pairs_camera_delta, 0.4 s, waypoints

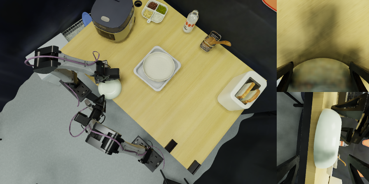R -222 48 1065, 34 -82 45, 7 -45 -89, 79. L -204 -99 1092, -1 -1 100, 98 -22 1, 89. Camera 1072, 0 -21 -98

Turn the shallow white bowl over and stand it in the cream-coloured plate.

R: position x=+2 y=-10 z=+3 rotation rx=+0.0 ry=+0.1 rz=+2.2 grip=-1 | L: position x=-25 y=-38 z=-17 rotation rx=-0.5 ry=-2.2 rz=+4.0 grip=-1
